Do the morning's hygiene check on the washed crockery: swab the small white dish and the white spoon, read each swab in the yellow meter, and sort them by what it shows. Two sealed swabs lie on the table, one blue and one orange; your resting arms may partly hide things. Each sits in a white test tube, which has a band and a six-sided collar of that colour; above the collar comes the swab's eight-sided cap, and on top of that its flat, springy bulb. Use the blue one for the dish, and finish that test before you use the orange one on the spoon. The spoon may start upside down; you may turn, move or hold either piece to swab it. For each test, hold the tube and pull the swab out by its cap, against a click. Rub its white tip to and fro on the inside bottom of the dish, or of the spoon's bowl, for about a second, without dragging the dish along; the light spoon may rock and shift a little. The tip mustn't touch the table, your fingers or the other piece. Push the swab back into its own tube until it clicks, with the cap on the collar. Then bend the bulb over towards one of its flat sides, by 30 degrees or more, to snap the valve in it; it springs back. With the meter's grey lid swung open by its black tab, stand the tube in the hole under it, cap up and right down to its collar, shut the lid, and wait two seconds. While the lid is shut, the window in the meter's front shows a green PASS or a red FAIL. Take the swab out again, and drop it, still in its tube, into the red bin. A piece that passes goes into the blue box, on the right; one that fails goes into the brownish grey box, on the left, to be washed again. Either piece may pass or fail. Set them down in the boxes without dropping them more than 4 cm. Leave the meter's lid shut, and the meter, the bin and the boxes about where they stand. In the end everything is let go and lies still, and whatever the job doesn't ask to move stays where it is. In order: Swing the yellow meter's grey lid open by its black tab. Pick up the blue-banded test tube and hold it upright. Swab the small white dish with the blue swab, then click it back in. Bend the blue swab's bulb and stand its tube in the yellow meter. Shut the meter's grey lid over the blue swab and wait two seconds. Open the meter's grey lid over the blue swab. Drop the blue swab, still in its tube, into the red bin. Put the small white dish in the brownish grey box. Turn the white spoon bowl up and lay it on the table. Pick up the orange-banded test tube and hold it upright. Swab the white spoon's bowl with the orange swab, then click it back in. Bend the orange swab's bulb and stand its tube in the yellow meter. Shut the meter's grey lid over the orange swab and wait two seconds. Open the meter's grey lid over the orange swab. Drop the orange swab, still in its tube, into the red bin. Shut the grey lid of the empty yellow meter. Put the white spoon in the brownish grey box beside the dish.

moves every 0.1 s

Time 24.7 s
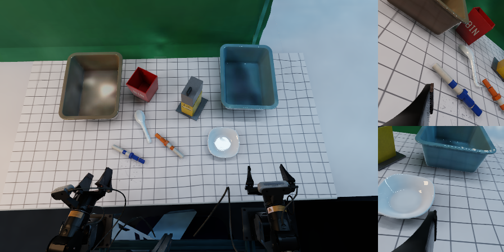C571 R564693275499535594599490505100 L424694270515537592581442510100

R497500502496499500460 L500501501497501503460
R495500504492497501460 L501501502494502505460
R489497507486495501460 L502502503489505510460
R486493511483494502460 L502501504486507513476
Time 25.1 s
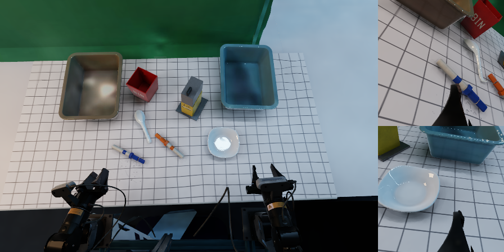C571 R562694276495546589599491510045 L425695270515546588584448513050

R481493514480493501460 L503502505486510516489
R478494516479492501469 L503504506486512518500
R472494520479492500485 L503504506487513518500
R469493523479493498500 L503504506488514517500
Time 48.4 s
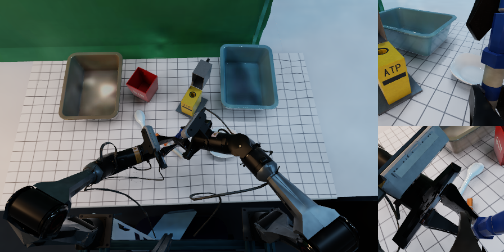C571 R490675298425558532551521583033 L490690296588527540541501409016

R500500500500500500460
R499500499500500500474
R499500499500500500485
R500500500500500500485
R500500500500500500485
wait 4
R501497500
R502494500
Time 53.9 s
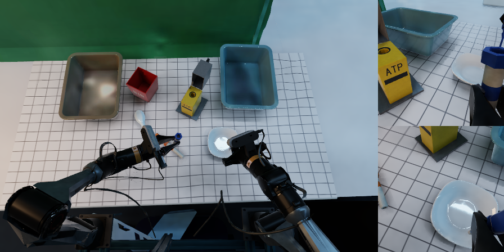C571 R537687295473572564592500538015 L490690296588526540542500409016

hold
hold
R498504508
R494508516
R491518524
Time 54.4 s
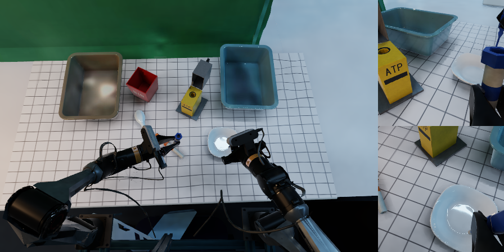C571 R536688297473571565592500538015 L490690296588526540542500409016

R489527528
R491521522
R495524513
R497528505
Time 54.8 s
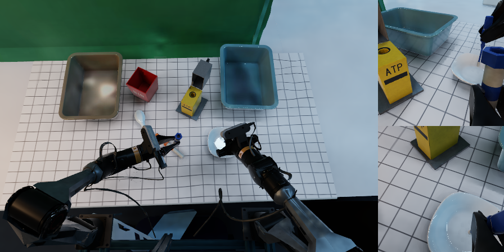C571 R534696304473571565592500538015 L490690296588526540542500409016

R499529502
R499524501
R495514499499498500490
R492508497499497500490
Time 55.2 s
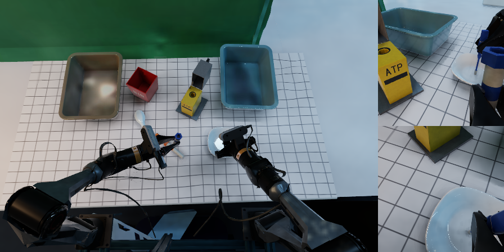C571 R533701304473571565592500538015 L490690296588526540542500409016

R491506497499497500490
R491505496499497499490
R501506500498500499490
R508506502498503499490
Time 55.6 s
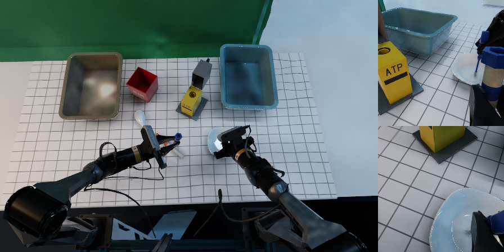C571 R532701304472570565592500540015 L490690296588526540542501409016

R509505502498503499490
R510505503498504499490
R510506503498504499490
R509506502498503500490
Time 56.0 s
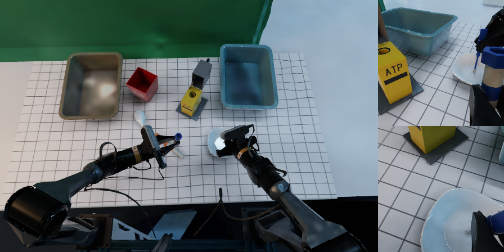C571 R535701305474570566593500536015 L490690296588526540542501409016

R503506500
R497506497498499499490
R493506496498497499490
R491506495498497499490
R493506496498497499490
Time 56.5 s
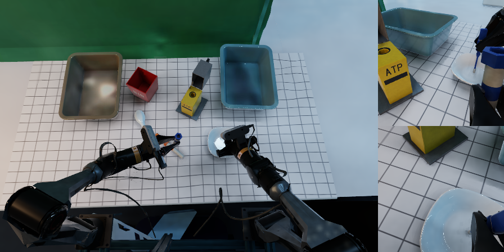C571 R535701305474570566593500537015 L490690296588526540542501409016

R495506497
R497506497
R497506498
R498506498
R498505498
R498506498
R498506498
R498506498
R498505498
R498506498
R498505498
R498505498
R498505498
R498505498
R498505498
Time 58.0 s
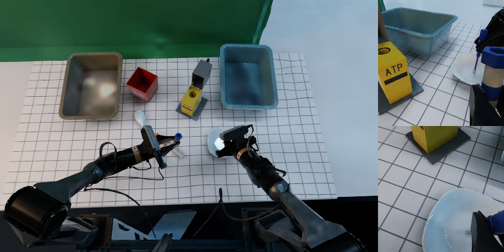C571 R534701305473570566593499538015 L490690296588526540542501409016

R499505498
R499505498
R500505498
R500505498
R500505498
R500505498
R500505498
R500505498
R500504498
R496503496499499500490
R492502495499497500490
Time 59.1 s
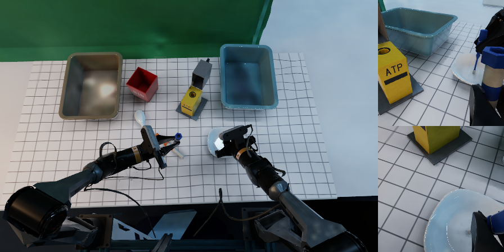C571 R533701305472570566592500539015 L490690296588526540542501409016

R492503494498497500490
R494503494
R503503498498501500490
R512503501498505500490
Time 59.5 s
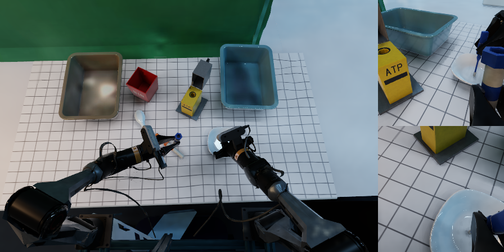C571 R531701304471570566591500541015 L490690296588526540542501409016

R516503503498506500490
R519503504498507499490
R508503499499502499490
R496503495499498499490
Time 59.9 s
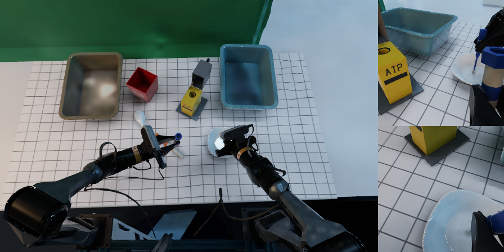C571 R534701305473570567593501537015 L490690296588526540542501409016

R490503493499495499490
R488503492499495499490
R499503496499499499490
R510503500499503499490
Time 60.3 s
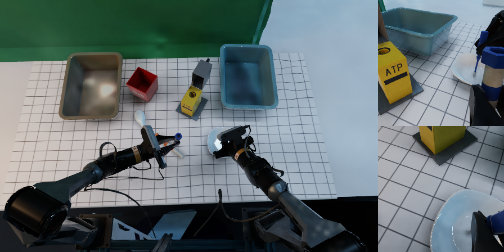C571 R531701304471570566592501540015 L490690296588526540542501409016

R516503502499505499490
R518503503499506499490
R508503499499502499490
R498503496499498499490
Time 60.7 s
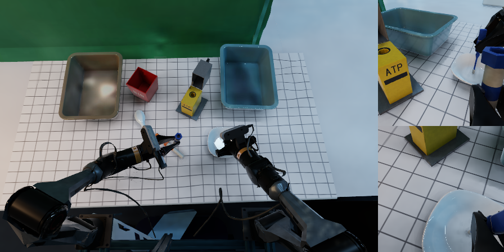C571 R534701305473570567593501537015 L490690296588526540542501409016

R497492495
R499481495
R494462496499496500490
R487442499501494503490
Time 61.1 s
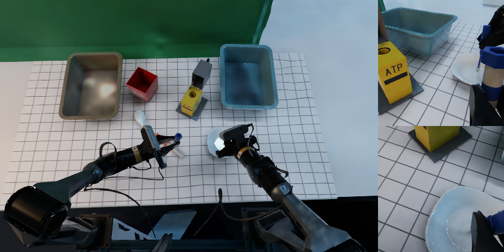C571 R533697304473572563592500539015 L490690296588526540542501409016

R471433499502487506490
R459434496501481509490
R452437494501477510490
R449437493502476511490
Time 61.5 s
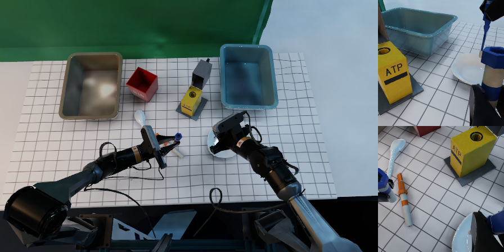C571 R521677303455570556582508556015 L490690296588526540542501409016

R449438493502476511490
R449440493501476511490
R450441493500475510490
R450441492500475510490
